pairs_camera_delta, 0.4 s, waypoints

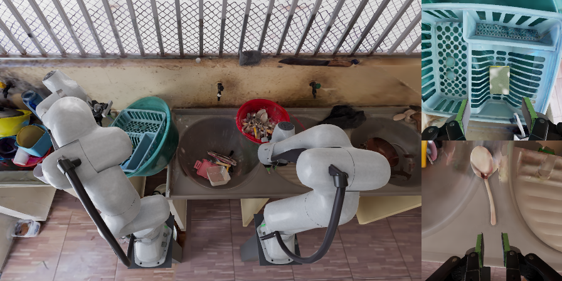R 333 149 1252, 2 62 78, 98 -18 12, 28. L -506 -70 1138, 32 52 79, -15 85 -50, 76. Camera 1217, 2 -51 -86

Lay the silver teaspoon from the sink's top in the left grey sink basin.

R: position x=+1 y=-2 z=-2 rotation rx=+1.3 ry=-1.4 rz=-1.2 grip=-1 | L: position x=-2 y=-1 z=+5 rotation rx=-0.7 ry=-0.3 rz=+0.0 grip=-1
